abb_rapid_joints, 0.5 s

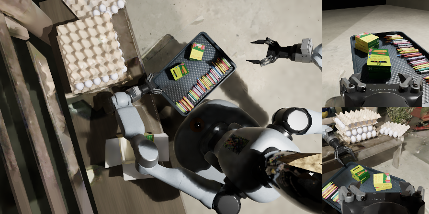R joints -157 55 128 131 72 -31 -45, 279 -391 245, 74 35 -57, 41 -91 -2, 85. L joints 161 77 -77 -42 -91 -32 73, 528 -75 8, -31 -85 -43, -92 38 -6, 86. Camera 404 111 1242, 3 -4 -100, -78 -63 0
T_ROB_R: MoveAbsJ [-156.9,54.7,127.9,131.3,72.0,-30.7,-45.0], vmax, fine, tool0;
T_ROB_R: g_MoveTo 84.6;
T_ROB_L: MoveAbsJ [161.1,77.3,-77.3,-41.8,-91.4,-32.4,72.8], vmax, fine, tool0;
T_ROB_L: g_MoveTo 85.9;

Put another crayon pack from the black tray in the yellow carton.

T_ROB_R: g_MoveTo 85.6;
T_ROB_L: MoveAbsJ [161.6,78.4,-77.2,-42.3,-90.8,-32.4,70.5], vmax, fine, tool0;
